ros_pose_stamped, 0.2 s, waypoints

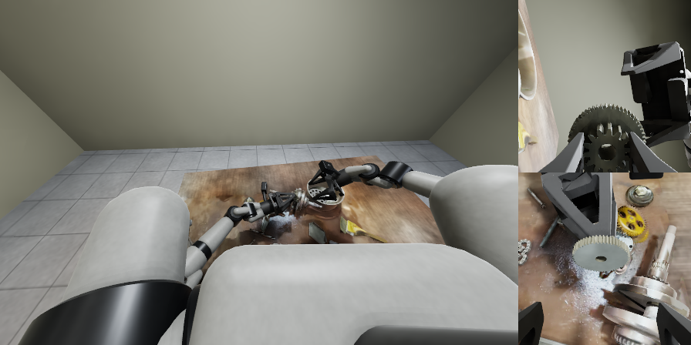R 424 -156 204, 0 76 -65, 100 0 0, 69. L 424 -79 160, 31 -93 19, -18 14 97, 27. Base. Camera 62 60 679, 70 0 -72, -1 -100 0
right_pose: {position: {x: 0.4242, y: -0.1562, z: 0.2042}, orientation: {x: -0.643, y: -0.641, z: -0.298, w: 0.296}}
right_gripper: {position: 0.0693}
left_pose: {position: {x: 0.4245, y: -0.0790, z: 0.1601}, orientation: {x: 0.633, y: 0.061, z: 0.172, w: 0.752}}
left_gripper: {position: 0.0271}
base: {forward: 0.0000, left: 0.0000, turn_left: 0.000}

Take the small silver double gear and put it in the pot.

right_pose: {position: {x: 0.4256, y: -0.1530, z: 0.2027}, orientation: {x: -0.644, y: -0.639, z: -0.300, w: 0.295}}
right_gripper: {position: 0.0703}
left_pose: {position: {x: 0.4242, y: -0.0797, z: 0.1595}, orientation: {x: 0.633, y: 0.062, z: 0.172, w: 0.752}}
left_gripper: {position: 0.0095}
